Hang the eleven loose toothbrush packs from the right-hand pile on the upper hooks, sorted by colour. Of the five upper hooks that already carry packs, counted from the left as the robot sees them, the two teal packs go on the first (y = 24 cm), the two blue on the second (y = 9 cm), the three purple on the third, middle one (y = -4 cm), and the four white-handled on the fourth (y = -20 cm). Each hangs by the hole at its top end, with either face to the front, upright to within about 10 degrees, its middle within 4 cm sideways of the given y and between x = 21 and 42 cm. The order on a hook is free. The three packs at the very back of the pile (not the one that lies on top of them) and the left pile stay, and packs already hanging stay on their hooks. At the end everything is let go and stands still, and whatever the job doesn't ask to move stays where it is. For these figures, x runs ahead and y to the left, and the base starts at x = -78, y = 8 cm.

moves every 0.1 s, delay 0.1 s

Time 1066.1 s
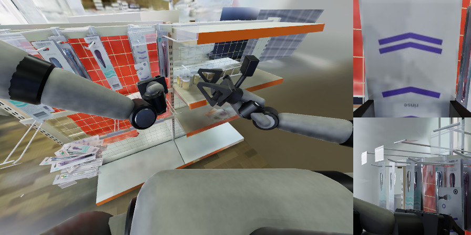C546 R516537328410459514515500599089e622545261 L469555356454521586413506451046e436496266

L505470500502503507500
L502479499
L502481500e493500487
L502485499e492501489
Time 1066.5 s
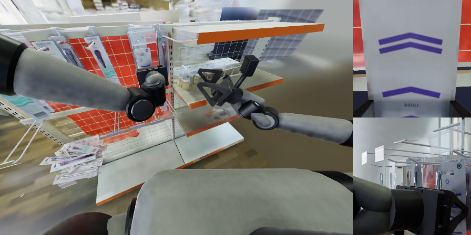C546 R516537328410459514515500599089e622545261 L470545356455513589411499455046e437492260

L500485499
L499492498
L502490499
L503490500
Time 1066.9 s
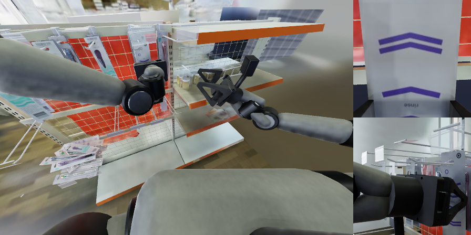C546 R516537328410459514515500599089e622545261 L470540356455514588411499455046e435492257

L502491499
L502490499
L502490499
L503492499
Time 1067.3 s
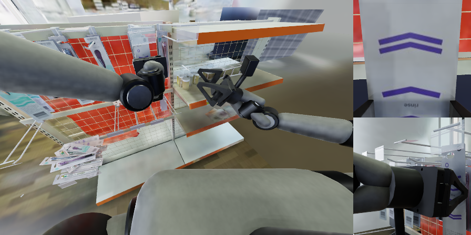C546 R516537328410459514515500599089e622545261 L470537356455514588411499455046e435491255

L502497499
L502499499
L502498499
L502498499
L502499499
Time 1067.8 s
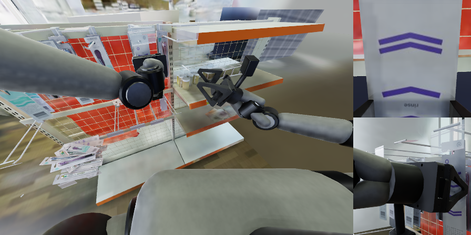C546 R516537328410459514515500599089e622545261 L470536356455513588411499455046e434491254

L502499500
hold
hold
hold
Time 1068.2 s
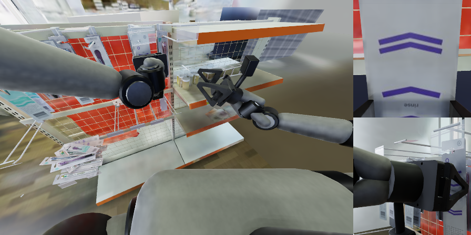C546 R516537328410459514515500599089e622545261 L470536356455513588411500455046e434491254

hold
R499506505498503494500 L498501502
R499510511496505487500 L496501504
R500511514496506484500 L494501507
R501507514497506484500 L493500509
R501509514497506483500 L494504511
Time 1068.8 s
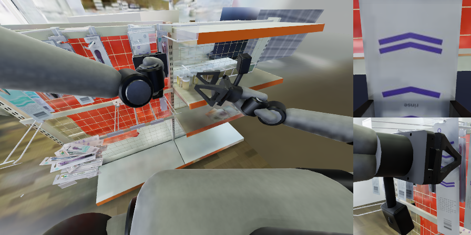C546 R515542332405477520520504598089e623544258 L470535358456513589410500456046e434491255

R501509515497507483500 L496508511
R501509516497507483500 L496508514
R501509516497506484500 L497507516
R502506515497506487500 L495504520501502499500
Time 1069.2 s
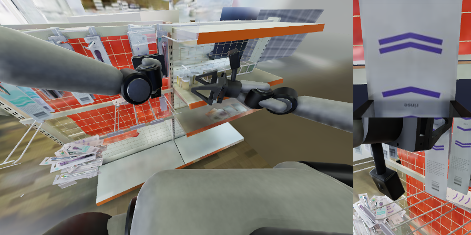C546 R515547336404502527527503596089e623541258 L467538362455514588411499455046e434492258

R501504511498505490500 L494503521501504499500
R501502508499504493500e497498504 L492502519500503499500
R502502508499503495500e497501503 L493502515500503500500
R503507508497503496500 L495503511
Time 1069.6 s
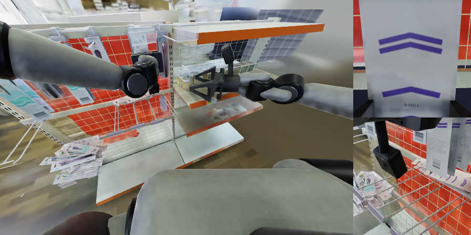C546 R514547339406515531531500595089e622537260 L466538370460513591409500459046e434494261

R503509507497503496500 L495503509500501500500
R502504508498503495500 L498501506
R502503509498504494500 L499502502
R502503509498504493500 L499502501
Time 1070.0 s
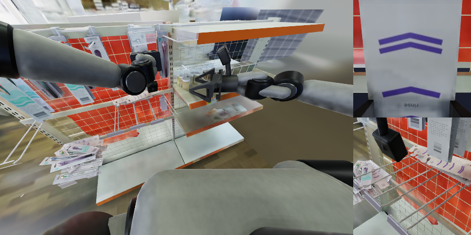C546 R515551341408522532534502594089e621536262 L464538372461513591408501461046e434494262

R502504509498504492500 L499502501
R502502509499504494500e496498506 L498502501
R501500506500502497500e498504503 L498502501
R502504504 L499502501
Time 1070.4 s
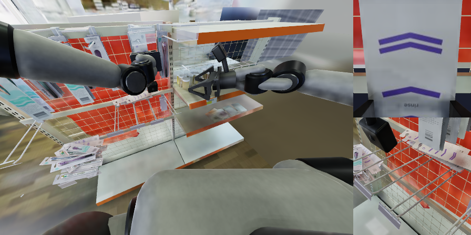C546 R514550343411530535536499593089e620532264 L464538372461513591408501461046e434494262

R503506503
R502501503
R502501503
hold
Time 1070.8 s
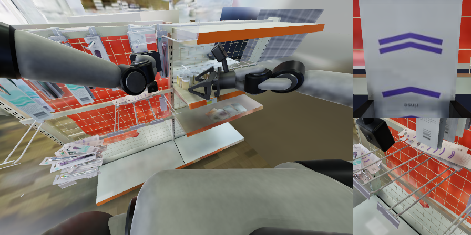C546 R515551343412531535537500593089e620533264 L464538372461513591408501461046e434494262

hold
hold
hold
hold
L499500500500500500526
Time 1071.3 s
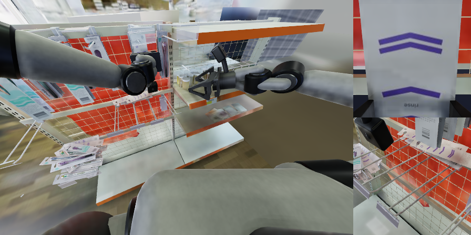C546 R515552344412531535537500593089e620533264 L464538372461513591408500461046e434494262

L499500500500500500526
L500500500500500500515
hold
hold
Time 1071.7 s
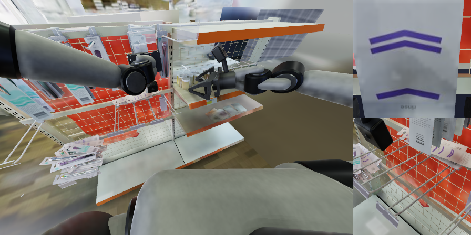C546 R515552344412531535537500593089e620533264 L464538372461513591408500461070e434494262

hold
hold
L505499486
L511497473499500499500
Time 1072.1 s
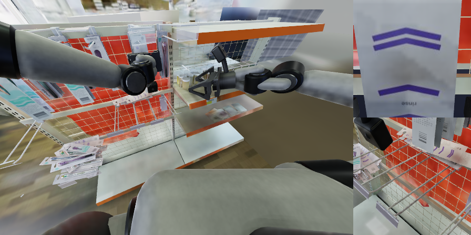C546 R515552344412531536537500593089e620533264 L464538372461514591408500461070e434494261

L510503469497496493500
L503507475496491487500
L499514480495489484500
L502516483494490484500
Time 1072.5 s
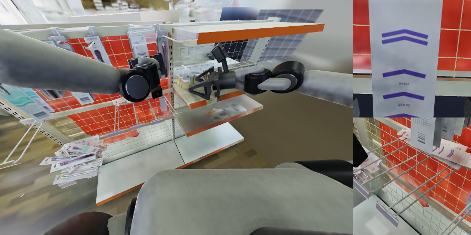C546 R515552344412531536537500593089e620533264 L468540362458522588411509455070e433494258

L502519484493490485500
L502519484494490485500
L504520485494490484500
L505520485493490484500
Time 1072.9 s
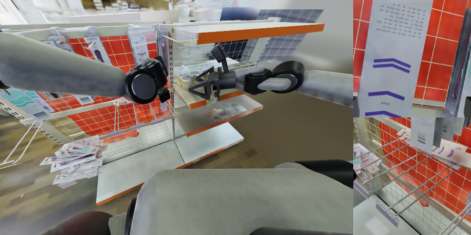C546 R515552344412531536537500593089e620533264 L469547356453539579422523442070e432495260

L506520486493490485500
L506520485493491485500
L506520485493491485500e503500506
L507520485492490485500e504500506
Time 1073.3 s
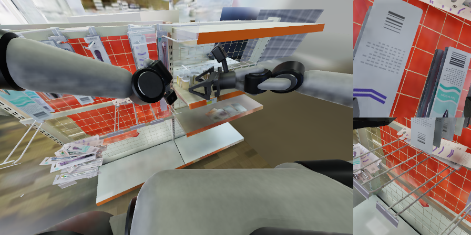C546 R515552344412531536537500593089e620533264 L470555350453556568437533430070e431497263

L509517487494491485500
L508516488494491485500
L506522485492491485500
L504521486493491484500
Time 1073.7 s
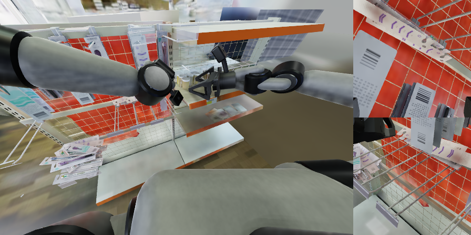C546 R515552344412531536537500593089e620533264 L473561346459571556454537419070e431499266

L503521486493491484500e494508502
L503521486493490485500e494508502
L504517488494490485500
L505518488494491485500
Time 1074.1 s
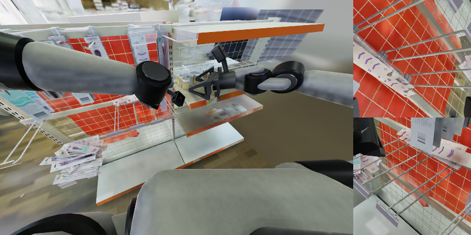C546 R515552344412531536537500593089e620533264 L475569341469584544474537411070e428503268

L503523485492491485500
L502522486492490484500
L503521486492490484500e490514499
L503523486492490485500e492512499
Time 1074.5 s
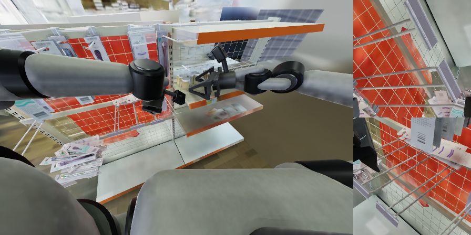C546 R515552344412531536537500593089e620533264 L477576336485593533493533406070e423511269

L505520488493490486500
L505519490494490486500
L509523485492491485500
L509523486491490485500e492515499
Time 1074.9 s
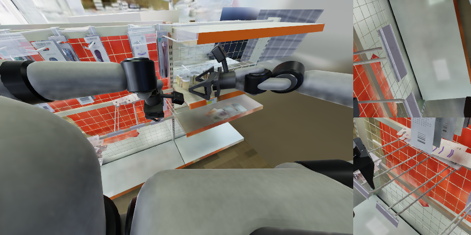C546 R515552344412531536537500593089e620533264 L480583333502597525512524404070e419517269

L511523487491490485500e495512500
L513519491493491485500
L516518493494492487500
L516518491493493489500
